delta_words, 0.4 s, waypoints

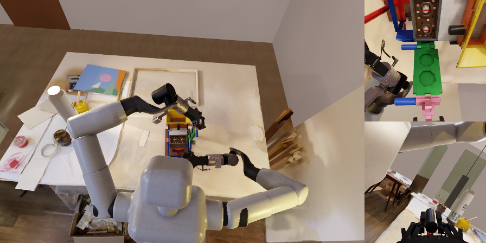R 15 952 435, -96 -22 -15, -3 -50 87, 19. L 113 838 580, 64 77 2, -3 0 100, 40. Camera 1152, 2 82 57, 100 -3 0

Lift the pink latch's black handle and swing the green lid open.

R right 0 tipaway 0 close 12 L right 11 down 7 away 2 tipaway 0 close 11
